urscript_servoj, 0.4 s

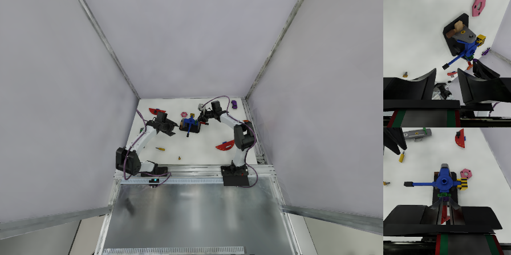R joints 19 108 75 -10 -50 -36, 400 -44 138, 19 88 -44, 98 -21 0, 15. L joints -19 79 60 -41 8 -79, 294 142 154, 42 -29 -86, 73 -46 51, 56. Camera -146 2 970, 49 1 -87, -1 -100 -2
servoj([0.3277, 1.8836, 1.3021, -0.1791, -0.8757, -0.6322]) # right
rq_move(211) # right
servoj([-0.3329, 1.3767, 1.0429, -0.7186, 0.1349, -1.3730]) # left
rq_move(90) # left

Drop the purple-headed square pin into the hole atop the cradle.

servoj([0.3185, 1.9239, 1.3541, -0.2640, -0.9165, -0.7231]) # right
rq_move(255) # right
rq_move(89) # left
